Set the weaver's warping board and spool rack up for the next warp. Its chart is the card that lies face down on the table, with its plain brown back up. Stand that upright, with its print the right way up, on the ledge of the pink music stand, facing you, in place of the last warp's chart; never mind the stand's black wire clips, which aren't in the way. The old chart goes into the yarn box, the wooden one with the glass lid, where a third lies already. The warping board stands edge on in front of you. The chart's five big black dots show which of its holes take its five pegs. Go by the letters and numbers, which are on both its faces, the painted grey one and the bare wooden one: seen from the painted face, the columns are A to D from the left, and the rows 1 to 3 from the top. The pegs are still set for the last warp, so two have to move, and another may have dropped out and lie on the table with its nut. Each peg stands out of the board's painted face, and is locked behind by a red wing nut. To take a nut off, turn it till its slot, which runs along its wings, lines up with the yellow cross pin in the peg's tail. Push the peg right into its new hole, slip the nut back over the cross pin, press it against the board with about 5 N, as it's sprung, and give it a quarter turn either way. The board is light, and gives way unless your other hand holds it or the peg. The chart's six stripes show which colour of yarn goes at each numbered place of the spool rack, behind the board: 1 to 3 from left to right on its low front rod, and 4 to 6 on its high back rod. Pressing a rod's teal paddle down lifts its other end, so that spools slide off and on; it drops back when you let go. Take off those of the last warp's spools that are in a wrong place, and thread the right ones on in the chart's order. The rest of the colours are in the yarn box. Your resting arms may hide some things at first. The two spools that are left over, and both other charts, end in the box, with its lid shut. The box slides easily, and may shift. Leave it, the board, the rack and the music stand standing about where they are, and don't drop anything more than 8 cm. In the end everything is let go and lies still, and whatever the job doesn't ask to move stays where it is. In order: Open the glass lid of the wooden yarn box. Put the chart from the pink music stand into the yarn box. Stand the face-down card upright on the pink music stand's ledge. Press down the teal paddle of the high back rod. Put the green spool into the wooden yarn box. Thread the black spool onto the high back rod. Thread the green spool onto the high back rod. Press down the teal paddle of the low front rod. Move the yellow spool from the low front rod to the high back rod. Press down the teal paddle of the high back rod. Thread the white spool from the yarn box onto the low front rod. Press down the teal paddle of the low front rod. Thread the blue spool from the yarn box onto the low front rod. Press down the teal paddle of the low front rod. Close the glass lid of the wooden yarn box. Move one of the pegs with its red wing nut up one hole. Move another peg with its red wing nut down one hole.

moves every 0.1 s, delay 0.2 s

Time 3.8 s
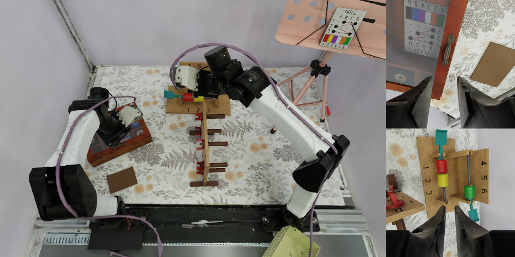C560 R506651377441564550505441581008 L431697349514597520560508420032

R432525497523454492500 L503496503499510495500
R433527495525455494500 L502492503501506497500
R440537487523456496500 L502490502501503497500
R447550481520458496500 L502490502501502497500
R459559476513463495500 L502490501501501497500
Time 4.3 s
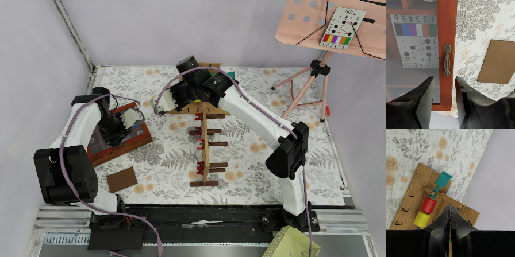C560 R483666379432568529456431558000 L431702350520597511547500412030

R467558476509469496500 L502491501500501497500
R477540480506478498500 L502491500500501497500
R484526483503484500500 L502492500
R487507488502490502500 L501496498
R489498492501493503500 L501498497
